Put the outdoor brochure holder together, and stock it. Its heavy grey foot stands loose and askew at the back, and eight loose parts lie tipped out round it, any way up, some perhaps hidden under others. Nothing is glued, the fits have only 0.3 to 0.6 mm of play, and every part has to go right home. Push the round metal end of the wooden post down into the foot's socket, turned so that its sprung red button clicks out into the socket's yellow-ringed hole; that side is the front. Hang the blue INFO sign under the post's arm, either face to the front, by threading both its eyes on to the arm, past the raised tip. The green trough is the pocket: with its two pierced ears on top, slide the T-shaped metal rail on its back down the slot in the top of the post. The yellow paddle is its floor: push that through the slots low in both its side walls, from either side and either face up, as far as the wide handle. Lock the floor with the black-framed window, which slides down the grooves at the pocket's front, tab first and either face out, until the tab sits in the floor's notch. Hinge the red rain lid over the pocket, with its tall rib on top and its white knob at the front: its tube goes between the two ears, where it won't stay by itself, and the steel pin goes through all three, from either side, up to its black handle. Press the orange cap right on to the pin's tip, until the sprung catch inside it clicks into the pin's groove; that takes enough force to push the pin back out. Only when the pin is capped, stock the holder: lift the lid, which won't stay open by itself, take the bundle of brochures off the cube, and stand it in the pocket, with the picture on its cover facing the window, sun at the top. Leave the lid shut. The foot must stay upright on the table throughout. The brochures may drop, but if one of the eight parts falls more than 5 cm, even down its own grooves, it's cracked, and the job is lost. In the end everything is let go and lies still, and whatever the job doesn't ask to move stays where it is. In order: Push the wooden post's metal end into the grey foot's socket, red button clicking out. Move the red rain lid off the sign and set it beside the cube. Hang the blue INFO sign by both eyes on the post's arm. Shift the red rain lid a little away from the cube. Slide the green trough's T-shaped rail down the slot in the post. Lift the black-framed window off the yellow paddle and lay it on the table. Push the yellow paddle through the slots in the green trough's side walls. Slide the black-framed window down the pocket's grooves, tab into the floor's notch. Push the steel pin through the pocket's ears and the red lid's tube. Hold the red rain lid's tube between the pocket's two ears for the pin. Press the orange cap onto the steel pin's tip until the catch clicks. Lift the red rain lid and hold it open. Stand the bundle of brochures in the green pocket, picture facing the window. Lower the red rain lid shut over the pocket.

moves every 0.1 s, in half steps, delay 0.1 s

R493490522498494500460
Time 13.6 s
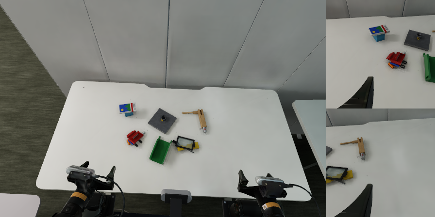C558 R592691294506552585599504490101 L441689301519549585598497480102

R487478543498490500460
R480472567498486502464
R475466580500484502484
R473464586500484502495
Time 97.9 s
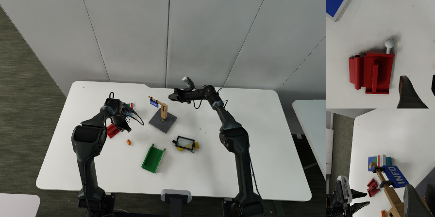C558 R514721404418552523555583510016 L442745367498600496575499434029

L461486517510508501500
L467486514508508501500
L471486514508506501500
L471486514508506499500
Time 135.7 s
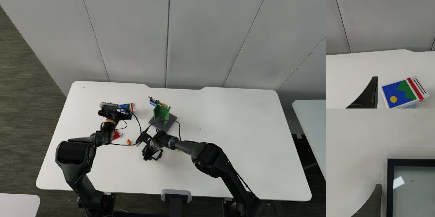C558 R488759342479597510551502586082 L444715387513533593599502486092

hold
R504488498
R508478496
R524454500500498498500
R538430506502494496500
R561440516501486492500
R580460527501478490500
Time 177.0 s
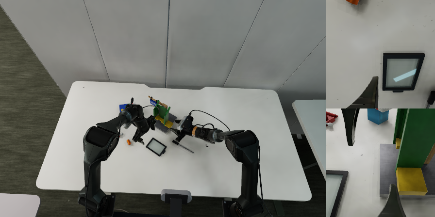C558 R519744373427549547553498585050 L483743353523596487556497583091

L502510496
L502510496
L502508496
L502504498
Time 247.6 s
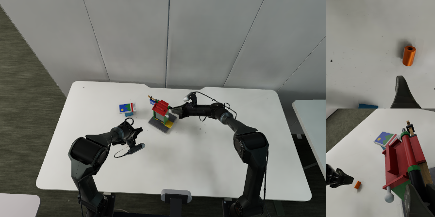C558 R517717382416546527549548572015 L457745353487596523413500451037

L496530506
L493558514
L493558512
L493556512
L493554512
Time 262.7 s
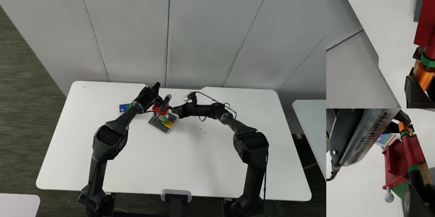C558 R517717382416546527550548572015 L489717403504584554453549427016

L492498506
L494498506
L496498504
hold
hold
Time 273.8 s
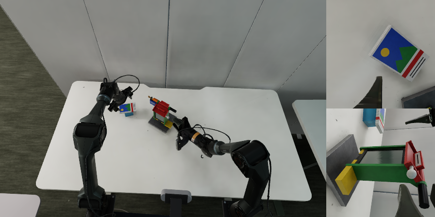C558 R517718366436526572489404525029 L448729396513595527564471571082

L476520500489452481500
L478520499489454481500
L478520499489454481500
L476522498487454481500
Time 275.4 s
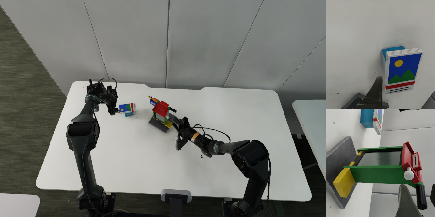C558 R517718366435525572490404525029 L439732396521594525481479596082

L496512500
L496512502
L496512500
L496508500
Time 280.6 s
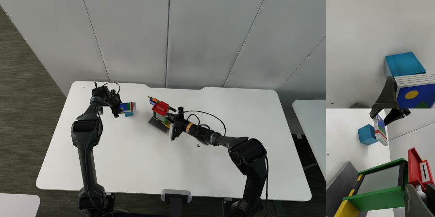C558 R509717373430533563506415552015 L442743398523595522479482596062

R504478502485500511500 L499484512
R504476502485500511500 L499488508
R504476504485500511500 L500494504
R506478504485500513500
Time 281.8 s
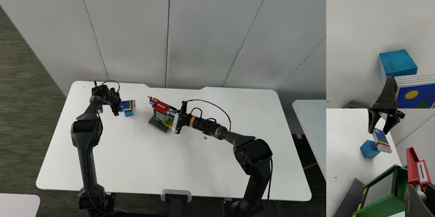C558 R510711375423536552521437575015 L442740400522594525478480596061

R508478507485498513500
R508480507485498513500
R508484507485500513500
R506486508483500513500
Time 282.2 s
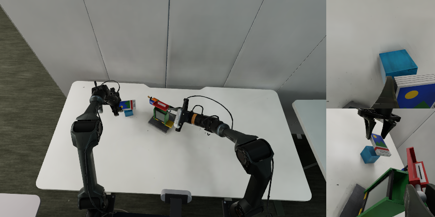C558 R511708377420535549525446580015 L442740400522594525478480596061

R506490506483498511500
R506494506483498511500
R506496506483498511500
R506498506481498511500
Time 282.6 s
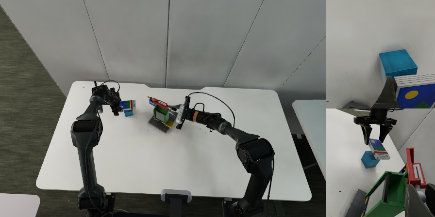C558 R512706378418534546529455584015 L442740400522594525478480596061

R508498507481498511500
R508498507481498511500
R508500507483498511500
R508500507483498511500
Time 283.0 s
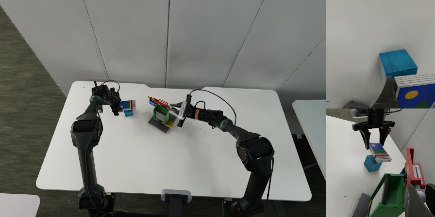C558 R513705380416533543532465588015 L442740400522594525478480596061

R508500507483498511500
R508502507481498511500
R506502506485498509500
R506502504486498507500
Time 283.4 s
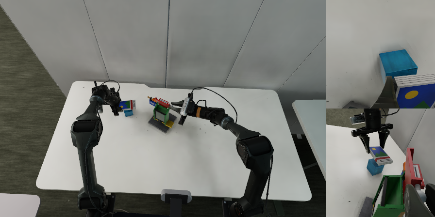C558 R514704382414531540534476591015 L442740400522594525478480596061

R504504500492498504500
R502504498
R500504498
R502504498
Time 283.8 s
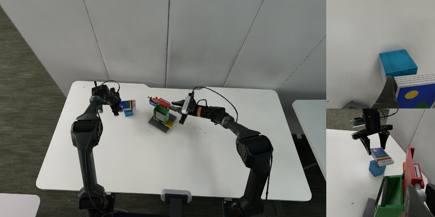C558 R514704382413531539534480592015 L442740400522594525478480596061

R502504498
hold
hold
hold
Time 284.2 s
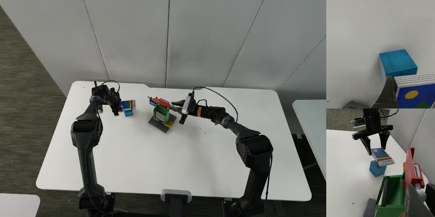C558 R514705382413530538534481592015 L442740400522594525478480596061

hold
L500494504504506504490
L503488508510510507490
L509476513521518515490
L511470519529524518490
L513464521533528522490
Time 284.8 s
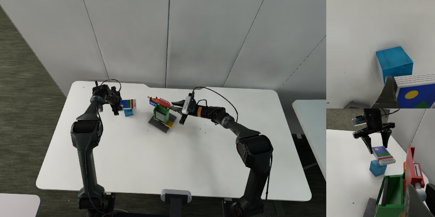C558 R515705382413531538533481592015 L443738401520593529485473595061

L513462521534528524490
L513460519536528526490
L515458517536530526490
L517456515536530526490
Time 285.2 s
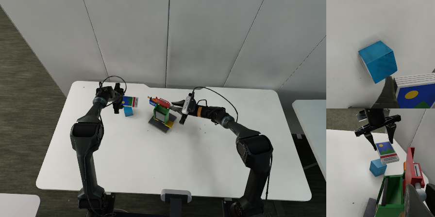C558 R515705382413531538533481592015 L445732403515590542501458591061

L517452515536530526490
L519450513536528526490
L523448511536528526490
L525446508536528526490
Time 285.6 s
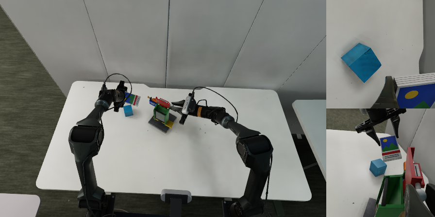C558 R515705382413531538533481592015 L449724405512581557525442577061

L526444506538530526490
L526442504538530526490
L528440502538528526490
L530438498538528526490
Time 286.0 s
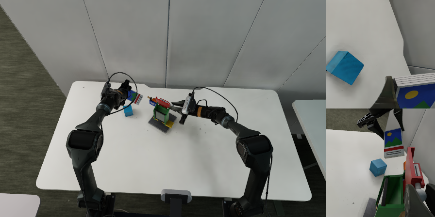C558 R515705382413531538533481592015 L453715406513571570544433560061

L534438496540528526490
L534436492540528526490
L535434490540528526490
L537434484540526526490
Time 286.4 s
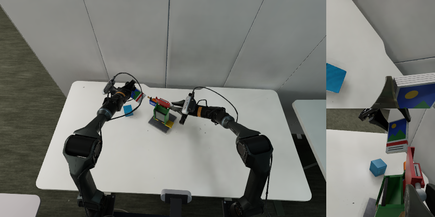C558 R515705382413531538533481592015 L458705405516558580561431538061

L539434482540526526490
L539438476542526525490
L540440473542528525490
L540442469542528525490
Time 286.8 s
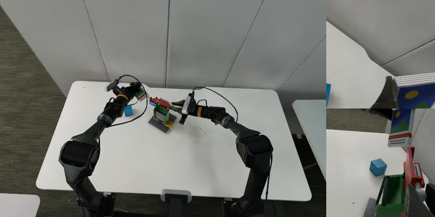C558 R515705382413531538533481592015 L464696401522544587574435514061

L544444465540526526490
L545446459540526526490
L545448455542526523490
L545454453542526523490
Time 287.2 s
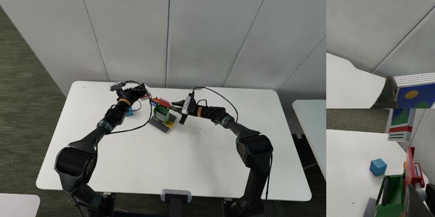C558 R515705382413531538533481592015 L471687395531530590583446489061

L547460451540528526490
L551482453536528528490
L555504454532530528490
L564526462530532528490
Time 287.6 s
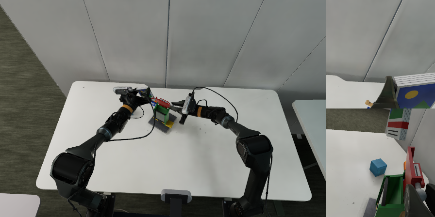C558 R515705382413531538533481592015 L478683389541519589586460469061

L568536472528532528490
L551532483519524521490
L545536487515522517490
L541534489515520513490
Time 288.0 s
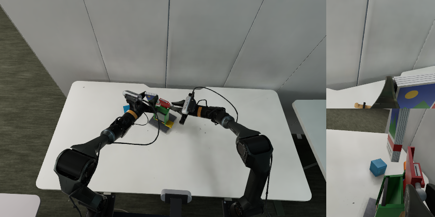C558 R515705382413531538533481592015 L487686384553514584584478450061

L543534489515520511490
L539532489513518509490
L532528494510514507490
L526524496510512505490
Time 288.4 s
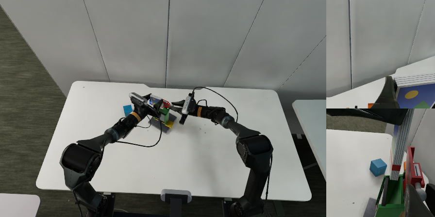C558 R515705382413531538533481592015 L493690383561512579580488441061

L520520499510510503490
L518516501510508503490
L516512501508508501490
L514510503508506499490
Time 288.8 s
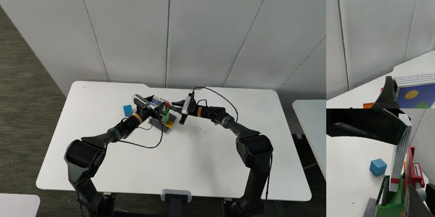C558 R515705382413531538533481592015 L497694382564511576576493436061

L512508503506506498490
L508506505506504498490
L506506506506504498490
L504504506
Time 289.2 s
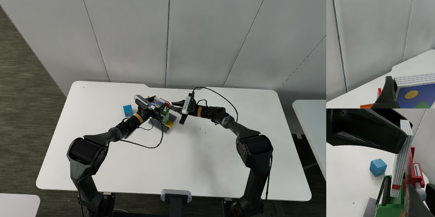C558 R515705382413531538533481592015 L498696383566510574575495434061

L502502504
hold
hold
L498500504
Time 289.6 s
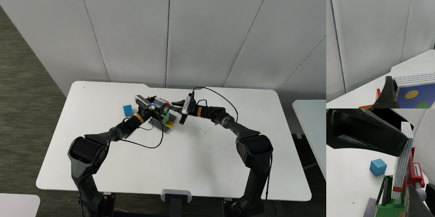C558 R515705382413531538533481592015 L499696383567510574574495433061

hold
hold
hold
hold
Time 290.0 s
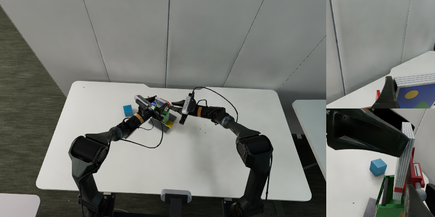C558 R515705382413531538533481592015 L499696383567508573574495433061

hold
L498506500
L498512500498500500490
L498512500
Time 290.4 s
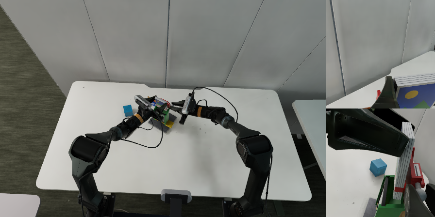C558 R515705382413531538533481592015 L499696383567508573574495433061

L498510500
L500508498
L500510498
L500516498496500500490
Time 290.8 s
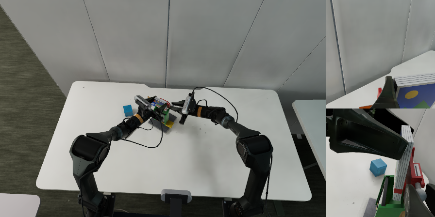C558 R515705382413531538533481592015 L499697383567508573574495433061

L500520498
L500524500
L500518498
L498512498
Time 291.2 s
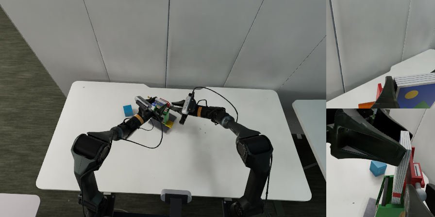C558 R515705382413531538533481592015 L499700384568509573574495432061

L498506498
L498506498
L498506498
L498506498
L496506498
L498504498
hold
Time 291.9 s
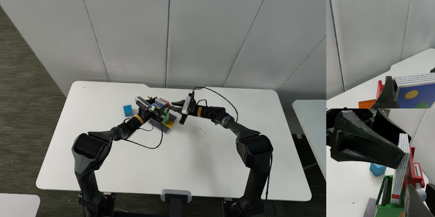C558 R515705382413531538533481592015 L499700383568509573574495433061

hold
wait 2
L500506500
L502512500
L502516500
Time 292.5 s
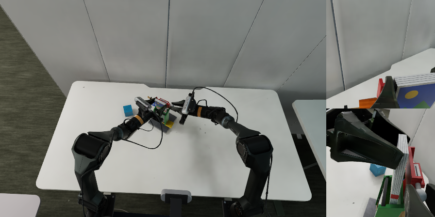C558 R515705382413531538533481592015 L499701383567510573574494433061

L504516500500502502490
L504516500
L504516500
L504516502
